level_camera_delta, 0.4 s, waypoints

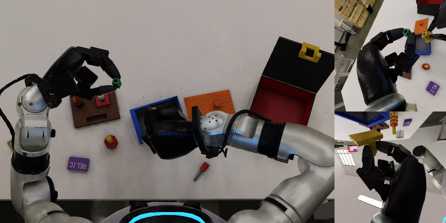R -25 769 262, -36 51 78, -78 30 -55, 11, tips 6 76 128, 5 95 124, -40 44 61. L -108 669 301, 92 34 -21, -27 12 -96, 12, tips -1 -77 129, -1 -93 130, -41 -42 56. Camera 874, -1 94 34, 100 1 0

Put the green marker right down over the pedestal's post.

R500500500500500500489t500499500i500501500 L537539490493502466488i500500500
